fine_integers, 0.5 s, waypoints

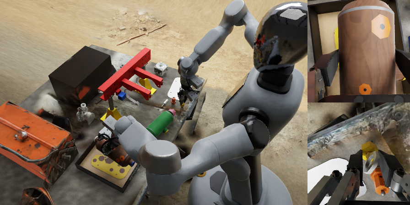R 378 -183 44, 4 -2 -100, 33 94 -1, 24. L 535 323 131, 45 -4 -89, -9 -100 0, 76. Camera 40 778 1189, 32 -58 -75, -87 -49 1
37764,-18260,4416,5233,30577,-184,2363,53510,32270,13094,30291,-1336,7280,7592

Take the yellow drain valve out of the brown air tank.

37863,-18433,3816,5252,30573,-226,3996,55998,35986,7094,31401,-572,6523,3482
